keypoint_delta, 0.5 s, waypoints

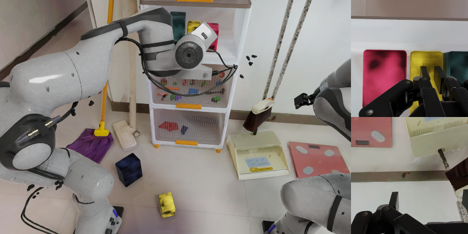R 533 594 728, 4 87 50, -100 0 8, 89. L 66 396 868, 9 34 94, -100 0 9, 16. Camera 1002, 0 66 75, 100 -1 0

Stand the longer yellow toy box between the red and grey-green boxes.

R499500500506500498497501499 L501500465486522490495525491
